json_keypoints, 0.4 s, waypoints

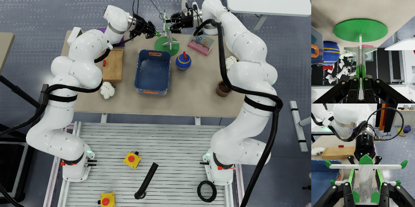R 723 -72 200, 3 96 -28, 100 -3 0, 51. L 724 -33 116, -2 -86 -51, 100 -2 -1, 7. Camera -184 -23 1149, 39 0 -92, 3 -100 2
{"right": {"points": [719.8, -186.6, 234.5, 687.3, -70.6, 200.3, 758.4, -72.5, 200.4]}, "left": {"points": [726.8, 70.0, 176.8, 737.3, -33.6, 115.7, 710.8, -33.0, 115.9]}}

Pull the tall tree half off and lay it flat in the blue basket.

{"right": {"points": [720.2, -186.5, 234.3, 707.6, -70.9, 201.0, 738.8, -71.8, 200.8]}, "left": {"points": [726.7, 70.3, 176.4, 733.9, -33.3, 115.5, 714.0, -32.9, 115.7]}}
